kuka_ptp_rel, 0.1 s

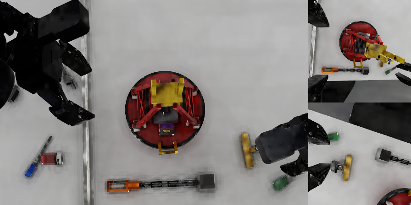R joints -11 -50 34 -107 31 19 79, 333 -260 85, -8 18 -98, 97 25 -3, 38. L joints -56 38 -59 -90 9 50 -79, 450 109 212, -22 -49 -85, -96 -5 28, 91. Camera 203 11 1071, 25 -2 -97, -8 -100 0

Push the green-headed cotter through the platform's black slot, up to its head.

R: PTP_REL {A1 -0.86, A2 -0.48, A3 2.88, A4 -1.69, A5 3.84, A6 -0.75, A7 2.19}
R: GRIP(38.8)
L: GRIP(91.1)
